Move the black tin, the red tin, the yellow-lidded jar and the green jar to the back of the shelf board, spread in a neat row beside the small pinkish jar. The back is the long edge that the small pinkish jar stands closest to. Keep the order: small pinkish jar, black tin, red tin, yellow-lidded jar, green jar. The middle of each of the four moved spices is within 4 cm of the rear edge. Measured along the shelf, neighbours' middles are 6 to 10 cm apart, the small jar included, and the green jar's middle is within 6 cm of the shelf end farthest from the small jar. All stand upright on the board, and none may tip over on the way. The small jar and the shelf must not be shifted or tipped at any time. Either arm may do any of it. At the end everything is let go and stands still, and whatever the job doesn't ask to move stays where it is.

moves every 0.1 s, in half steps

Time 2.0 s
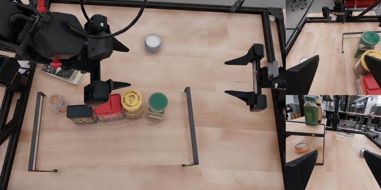C571 R560647319401514505503491600080 L492616308575565513511508401080

L547502453496510524500
L541502461497508522500
L537504462495508520500
L537502462495508520500
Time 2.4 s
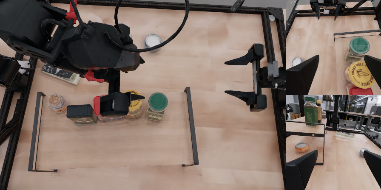C571 R560647319401514505503491600080 L501616300565575507504506400080

L536500464495508518500
L526502476497506514500
L519502481499504512500
L517500481499504510500
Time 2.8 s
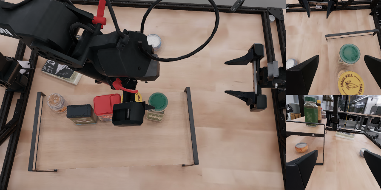C571 R560647319401514505503491600080 L506616295558582503500504400080

L515502483497504510500
L513502487497504508500
L511500491498502506500
L509502491
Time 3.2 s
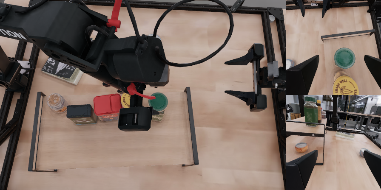C571 R560647319401514505503491600080 L509616292554584501497503400080

L507502492500502504500
L507500490
L507500492498502504500
L507500492498502504500
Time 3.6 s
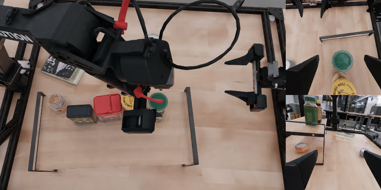C571 R560647319401514505503491600080 L510616291552586500497502400080

L504502496
hold
hold
hold
hold
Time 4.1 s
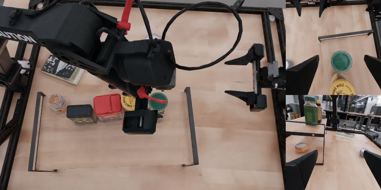C571 R560647319401514505503491600080 L510616291551586499496501400080

L498516498500500498486
L498528498500500496486
L500532498500500496491
L500522498
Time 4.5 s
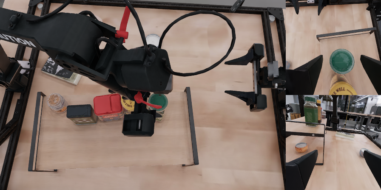C571 R560647319401514505503491600080 L510621290553585499496502400066

L500518498
L498516500
L498512500
L500510500
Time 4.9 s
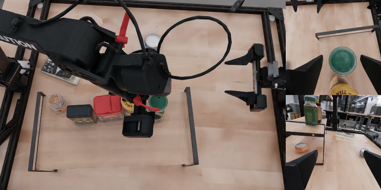C571 R560647319401514505503491600080 L510624290553585499496502400066

L500510500
L500510500
L500510500500500498500
L500506500
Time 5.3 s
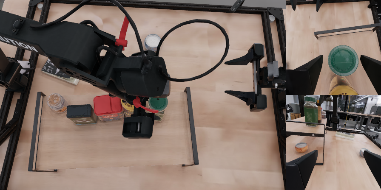C571 R560647319401514505503491600080 L510626290553585499496502400066

L500502498500500498464
L498500500500500500464
L498500500500500500476
L500500500500500500487
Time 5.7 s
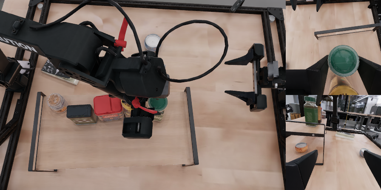C571 R560647319401514505503491600080 L510626290554584499496502400044

L500498500500500500487
L500498500500500500487
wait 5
L504488504
L509478509
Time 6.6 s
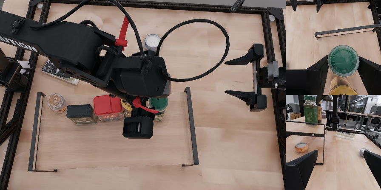C571 R560647319401514505503491600080 L510625291554584499496502400044

L525480522
L536492530
L528500524
L521502519
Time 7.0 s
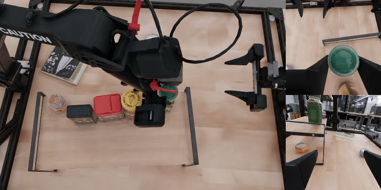C571 R560647319401514505503491600080 L516623296554584500496502400044

L519502517
L521500517
L517502515
L513502513
